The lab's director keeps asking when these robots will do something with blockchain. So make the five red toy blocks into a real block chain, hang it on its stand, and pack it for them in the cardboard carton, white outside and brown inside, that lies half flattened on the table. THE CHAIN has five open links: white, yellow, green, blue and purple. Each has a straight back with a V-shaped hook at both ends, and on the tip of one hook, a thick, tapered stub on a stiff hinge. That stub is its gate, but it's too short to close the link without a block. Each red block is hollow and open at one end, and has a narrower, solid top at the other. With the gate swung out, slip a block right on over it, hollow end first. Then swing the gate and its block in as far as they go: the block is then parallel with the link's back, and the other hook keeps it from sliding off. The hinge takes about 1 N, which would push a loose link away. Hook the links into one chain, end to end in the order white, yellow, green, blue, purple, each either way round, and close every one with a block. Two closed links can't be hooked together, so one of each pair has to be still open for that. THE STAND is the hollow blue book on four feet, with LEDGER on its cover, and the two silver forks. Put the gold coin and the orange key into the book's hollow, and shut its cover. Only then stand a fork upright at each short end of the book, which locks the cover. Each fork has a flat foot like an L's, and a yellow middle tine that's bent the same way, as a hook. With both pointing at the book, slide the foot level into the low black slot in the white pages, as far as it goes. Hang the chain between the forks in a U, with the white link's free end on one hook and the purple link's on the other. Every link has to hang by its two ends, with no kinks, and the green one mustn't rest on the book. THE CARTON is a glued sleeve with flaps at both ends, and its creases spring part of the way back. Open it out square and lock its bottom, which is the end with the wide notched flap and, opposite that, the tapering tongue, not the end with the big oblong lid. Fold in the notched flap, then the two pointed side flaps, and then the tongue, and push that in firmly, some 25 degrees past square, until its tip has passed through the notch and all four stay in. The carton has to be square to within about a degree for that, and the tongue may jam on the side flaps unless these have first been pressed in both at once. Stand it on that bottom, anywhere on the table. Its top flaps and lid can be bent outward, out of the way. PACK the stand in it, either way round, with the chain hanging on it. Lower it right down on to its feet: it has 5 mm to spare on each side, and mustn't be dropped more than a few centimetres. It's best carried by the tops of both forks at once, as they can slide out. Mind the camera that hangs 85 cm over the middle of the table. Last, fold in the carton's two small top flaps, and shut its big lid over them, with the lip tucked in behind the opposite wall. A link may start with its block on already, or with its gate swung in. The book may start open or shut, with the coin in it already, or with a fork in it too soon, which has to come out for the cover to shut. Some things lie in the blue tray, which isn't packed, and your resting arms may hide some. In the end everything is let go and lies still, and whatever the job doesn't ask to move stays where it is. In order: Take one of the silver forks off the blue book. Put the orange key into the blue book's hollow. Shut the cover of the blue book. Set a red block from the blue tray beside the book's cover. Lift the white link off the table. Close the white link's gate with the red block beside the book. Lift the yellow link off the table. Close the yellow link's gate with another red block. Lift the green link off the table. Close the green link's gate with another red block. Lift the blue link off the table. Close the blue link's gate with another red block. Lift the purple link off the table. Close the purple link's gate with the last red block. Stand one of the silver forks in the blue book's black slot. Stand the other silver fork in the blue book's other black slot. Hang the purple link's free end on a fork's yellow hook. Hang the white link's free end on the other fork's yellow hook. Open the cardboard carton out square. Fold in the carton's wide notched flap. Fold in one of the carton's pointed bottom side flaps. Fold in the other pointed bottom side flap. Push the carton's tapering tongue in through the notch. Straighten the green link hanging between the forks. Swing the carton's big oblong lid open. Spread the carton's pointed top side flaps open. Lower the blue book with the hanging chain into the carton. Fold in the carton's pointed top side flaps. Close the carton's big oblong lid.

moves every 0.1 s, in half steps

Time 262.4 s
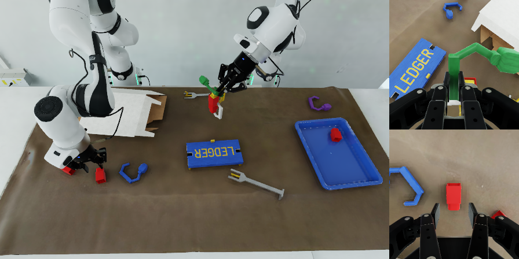C554 R411700350501600500404501471048e407599465 L525657406440574471445488583013e609586532

R496502514
R496504514
R496504512
R498504512
R498502512
R498502512
R496502512
R496502512
R496502512
R496502512
R496502512
R498502512
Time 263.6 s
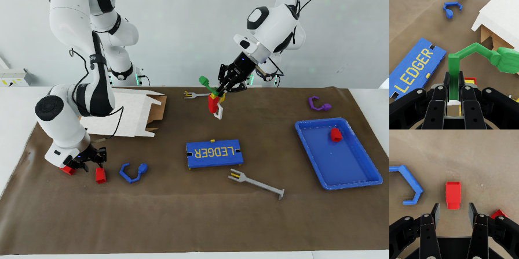C554 R411700351500600500404500471048e407599466 L525658406440574471445488583013e609586531

R500502510
R500500506
hold
hold
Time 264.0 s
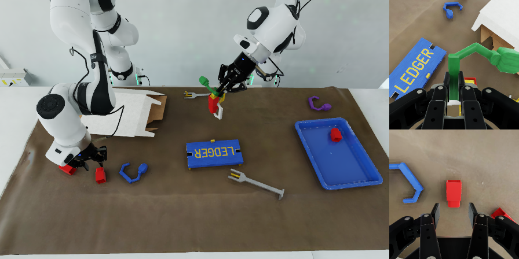C554 R411700352500600500404500471048e407598467 L525658406440574471445488583013e609586531

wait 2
R500516500
R500532498
R500550498
R500562496
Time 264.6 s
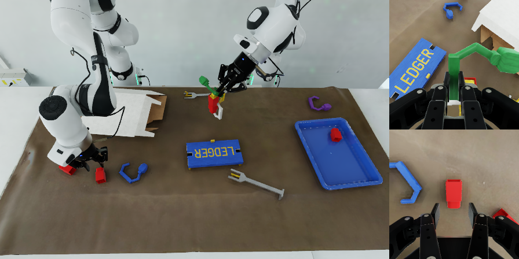C554 R410703353500600500404500471048e407598466 L525657406440574471445488583013e609586531

R500554494
R500554490
R500548488
R502546486
